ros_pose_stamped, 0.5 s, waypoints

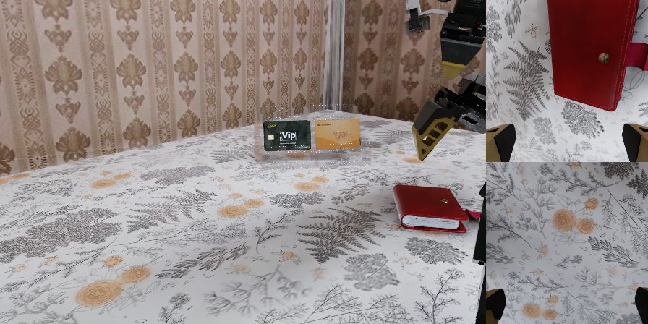R 266 -226 171, 17 7 -98, 34 -94 0, 94. L 143 49 80, 40 27 -88, -74 -47 -48, 81. Camera -8 536 228, 69 -65 -30, -69 -73 0
right_pose: {position: {x: 0.2663, y: -0.2258, z: 0.1711}, orientation: {x: -0.980, y: -0.173, z: -0.092, w: 0.019}}
right_gripper: {position: 0.0938}
left_pose: {position: {x: 0.1431, y: 0.0488, z: 0.0803}, orientation: {x: -0.849, y: 0.465, z: -0.113, w: 0.222}}
left_gripper: {position: 0.0807}

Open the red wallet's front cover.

right_pose: {position: {x: 0.2661, y: -0.2257, z: 0.1711}, orientation: {x: -0.980, y: -0.173, z: -0.092, w: 0.019}}
left_pose: {position: {x: 0.1474, y: 0.0337, z: 0.0573}, orientation: {x: -0.837, y: 0.460, z: -0.138, w: 0.263}}
